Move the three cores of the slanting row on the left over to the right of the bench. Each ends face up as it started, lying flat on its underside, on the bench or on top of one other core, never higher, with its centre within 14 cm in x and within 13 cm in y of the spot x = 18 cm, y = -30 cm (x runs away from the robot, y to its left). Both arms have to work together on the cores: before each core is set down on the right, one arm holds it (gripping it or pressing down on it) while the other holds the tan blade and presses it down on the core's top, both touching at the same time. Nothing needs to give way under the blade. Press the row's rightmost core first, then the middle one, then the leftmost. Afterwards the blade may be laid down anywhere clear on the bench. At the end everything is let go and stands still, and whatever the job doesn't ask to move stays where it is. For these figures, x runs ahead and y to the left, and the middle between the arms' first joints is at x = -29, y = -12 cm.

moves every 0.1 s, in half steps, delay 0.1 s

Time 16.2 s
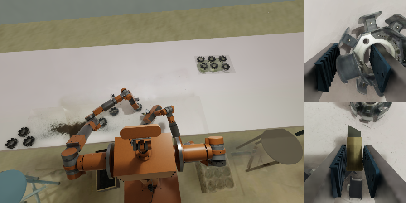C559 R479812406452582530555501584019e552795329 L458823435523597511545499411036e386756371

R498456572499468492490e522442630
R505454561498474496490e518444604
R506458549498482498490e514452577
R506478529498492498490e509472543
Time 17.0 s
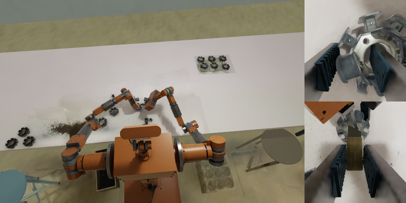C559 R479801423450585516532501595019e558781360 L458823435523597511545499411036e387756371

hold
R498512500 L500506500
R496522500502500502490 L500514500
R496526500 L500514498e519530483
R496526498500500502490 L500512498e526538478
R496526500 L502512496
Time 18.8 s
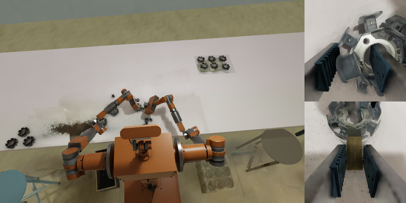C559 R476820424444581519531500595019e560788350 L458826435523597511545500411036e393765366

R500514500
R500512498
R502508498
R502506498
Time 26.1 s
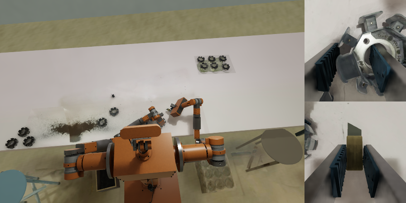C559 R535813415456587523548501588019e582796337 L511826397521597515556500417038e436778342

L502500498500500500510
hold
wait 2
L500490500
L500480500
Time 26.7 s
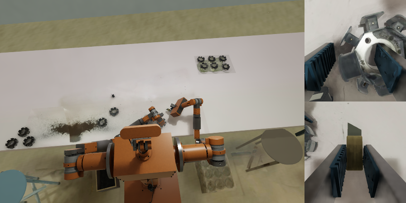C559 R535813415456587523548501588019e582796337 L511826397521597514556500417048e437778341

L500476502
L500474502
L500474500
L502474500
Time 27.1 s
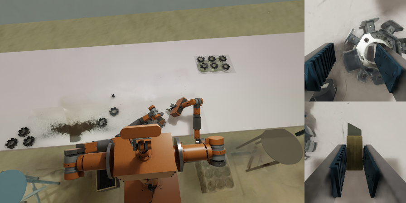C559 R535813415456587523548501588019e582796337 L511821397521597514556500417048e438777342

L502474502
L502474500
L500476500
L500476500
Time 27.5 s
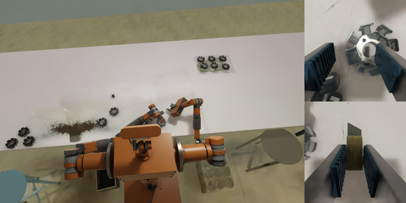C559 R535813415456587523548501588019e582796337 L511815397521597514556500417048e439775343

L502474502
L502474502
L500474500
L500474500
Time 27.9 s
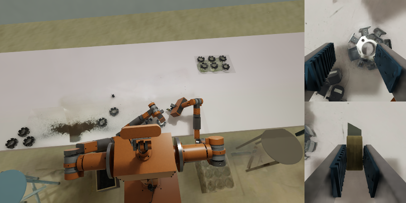C559 R535813415456587523548501588019e582796337 L511810397521597514556500417048e440773344

L502486502e497492514
L502496500e493496510
hold
hold
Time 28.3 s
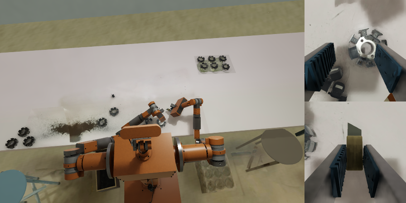C559 R535813415456587523548501588019e582796337 L511807397521597514556500417048e440772346

hold
L487504507e494502502
L454516523496500502500e476510504
L409528539492500501500e453520508
L363534554492500501500e429528509
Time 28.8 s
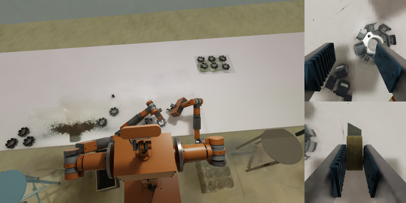C559 R535813415456587523548501588019e582796337 L504810400521597512556498417048e435774347

L327538565492498499500e411532507
L298532569494496500500e399530506
L274524565496496500500e391526504
L271510555500496498500e392520500
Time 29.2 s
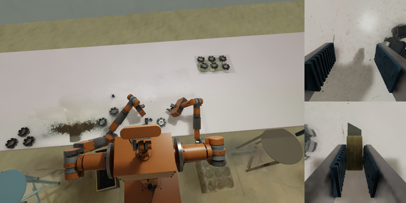C559 R535813415456587523548501588019e582796337 L465817414521597507556494417048e417780348

L272498545506494500500e394516494
L287488532508494501500e402510493
L320482518508494501500e418504492
L363480510508496501500e440502491
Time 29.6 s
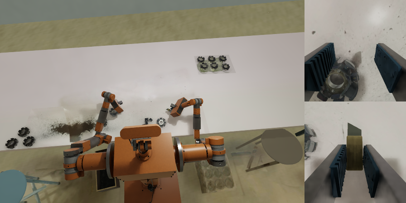C559 R535813415456587523548501588019e582796337 L414815422521597512559497419048e395783347

L417486504506498500500e464500495
L470496502e486500497
L496500500
hold
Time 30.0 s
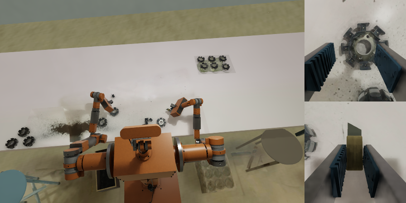C559 R535813415456587523548501588019e582796337 L404813423521597515560499420048e389783346

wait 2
L500514506e498502498
L497544514e497506492
L495550512e497508490
L498526502e498504494
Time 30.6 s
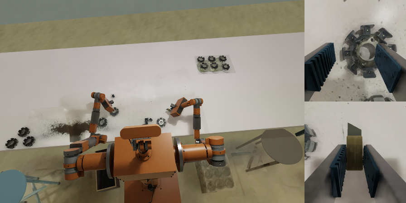C559 R535813415456587523548501588019e582796337 L404818425522596515559499420048e388784345

L500506498
hold
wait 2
L496504500
L492508499
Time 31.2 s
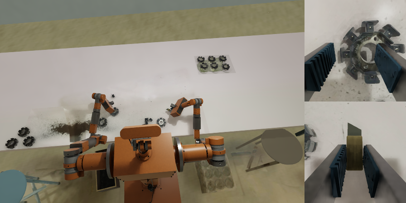C559 R535813415456587523548501588019e582796337 L404820425522597515559499420048e388784344

L492510501
L494512500
L494510500
L494510500
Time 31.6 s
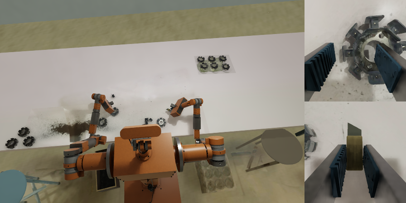C559 R535813415456587523548501588019e582796337 L403822425521597515559500419048e387785344

L496512500
L496512500
L498512500
L500516500
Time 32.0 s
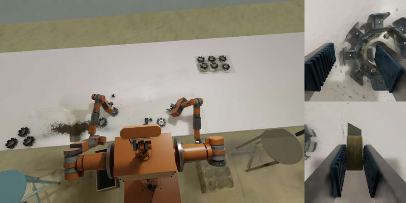C559 R535813415456587523548501588019e582796337 L402824425521597515559500419048e387785343

L500510500
L500502500500500500460
L500500500500500500460
L500500500500500500462
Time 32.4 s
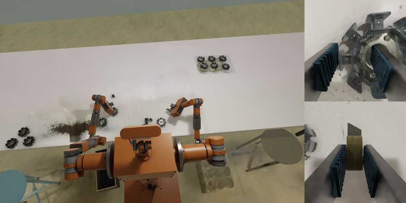C559 R535813415456587523548501588019e582796337 L402826425522596515559499419037e387786342

L500500500500500500466
L500500500500500500466
L500500500500500500466
L500490500
L500480500
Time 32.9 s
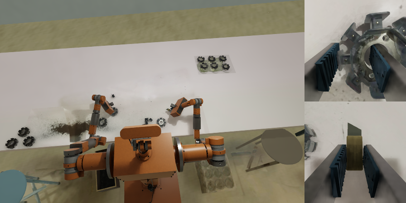C559 R535813415456587523548501588019e582796337 L402826425521597515559499419036e387785342

L500478500
L500476500
L500476500
L500476502
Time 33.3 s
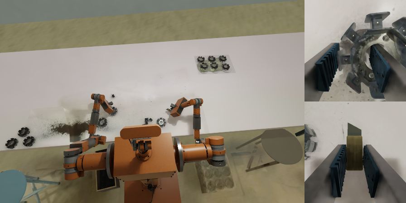C559 R535813415456587523548501588019e582796337 L402822424521597514559499419036e387785344

L500486502
L500496502
hold
hold
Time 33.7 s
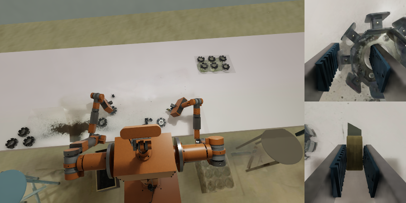C559 R535813415456587523548501588019e582796337 L401819425521597515559499419036e387783345

L519498508500502500490e504496506
L566494523500506498490e512484523
L623488540500512496490e525472542
L661484540500518498490e534458555
L674484533500518498490e538450559
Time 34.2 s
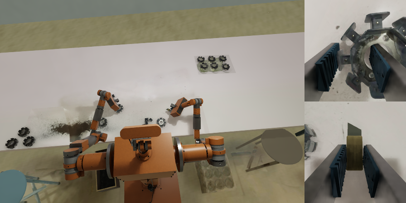C559 R535813415456587523548501588019e582796337 L425818431524596513553498415036e391778352

L667488521500514502490e540448555
L642492509502512504490e538450549
L604498500500510506490e529458536
L560498499500504504490e520472524
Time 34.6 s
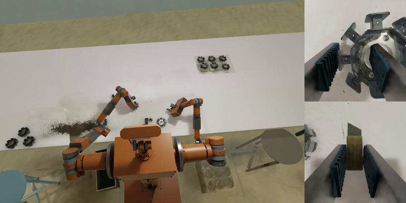C559 R535813415456587523548501588019e582796337 L456816434524597511545499411036e398769362

L522498502e507490509
hold
hold
hold
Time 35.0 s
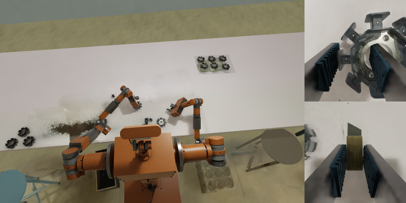C559 R535813415456587523548501588019e582796337 L458816434523597511545499410036e400766364

hold
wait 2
R477500510500500502490e479498508
R417498536498498504490e425486530
R342490552496492506490e367466554
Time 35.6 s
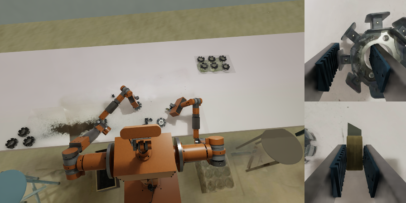C559 R531813417456587523548501588019e576794339 L458816434523597510545499411036e400766364

R288474548496484502490e333444559
R267460526500476498490e328428549
R293456502502476496490e353428529
R364464490502482496490e407448513
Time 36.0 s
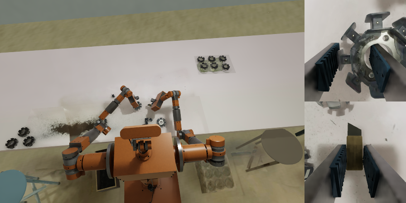C559 R488808425454587516537502593019e547784349 L458816434523597510545499411036e400766364

R444482492502492498490e464480503
R490496499
hold
hold
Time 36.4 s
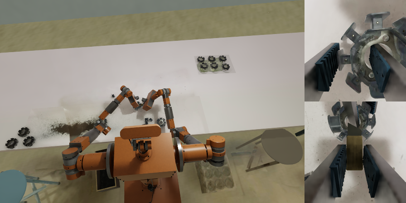C559 R476804424454588515531500595019e536779350 L458816434523597510545499411036e400766364

hold
R500512500 L500512500
R498522498500500502490 L500522500
R498526498 L498526498
R500526498500500502490 L498526498
R500526498502500504490 L500524498
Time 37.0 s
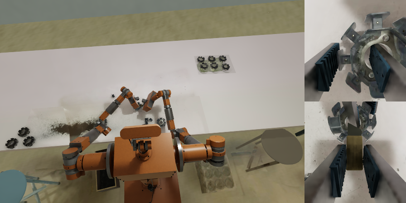C559 R475809424453587515531500595019e537781348 L459821434523597510545499411036e400768363

R498528498 L500522500
R500528498 L500518500
R500526498500500502490 L500514498
R500526498 L500512500
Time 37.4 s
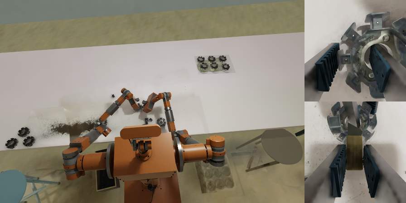C559 R475814424452586516531500595019e538783346 L458825434523597510545499411036e400769362

R500528498500500502490 L500514500
R498522500 L500508500
R500518500
R500516498
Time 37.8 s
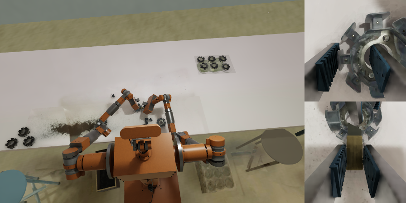C559 R475819424451585516531500595019e539784344 L458826435523597511545499411035e400769362

R500514498
R500512500
R500514498
R502512498
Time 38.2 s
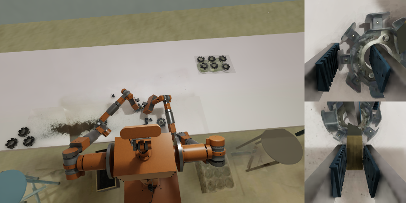C559 R474820425449584517532500595019e539785343 L458826435523597511546499411035e400769362

R502510498
R502508498
R502508498
R502506498
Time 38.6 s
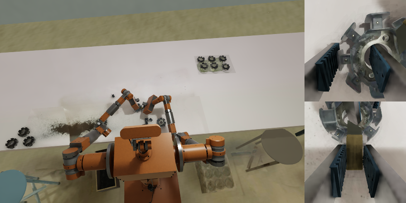C559 R474821425449584517532500595019e539785343 L458826435523597511546499411035e400769362

R502506498
R502506498
R502506498
R502496496
R502484498
R502482500 L500494500
R500478500 L500488498
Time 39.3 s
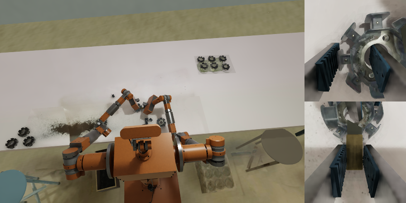C559 R475821424450585516531501595019e539785343 L458826435523597511545499411035e400769362

R500476500 L500486500
R500476500 L500484502
R500476502 L500484500
R498476502 L500486500
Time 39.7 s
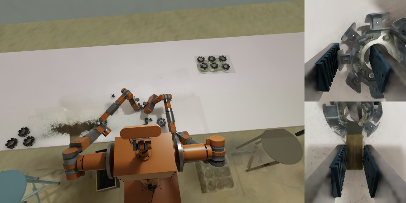C559 R476817423451586515531501595019e539784344 L459824434523597511544499410035e400768362

R498476500 L500486500
R500476500 L500486500
R500476502 L502486500
R500478502 L500486500
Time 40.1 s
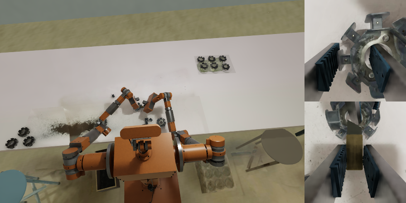C559 R476812423451586515531501595019e538783346 L459821434523597511544499410035e400768363

R500488500 L500492502
hold
hold
hold
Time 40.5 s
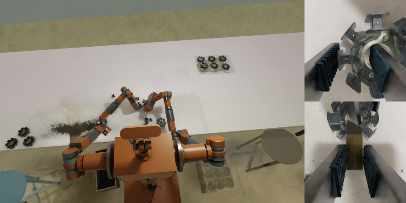C559 R476810423451586516531500595019e539782346 L458819434523597511544499410035e400767364

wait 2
R526502502500502502490e514510495
R594510501498510502490e547530488
R671520495496518500490e586548477
R720522479496520498490e613556467
R727518463498518494490e619550459
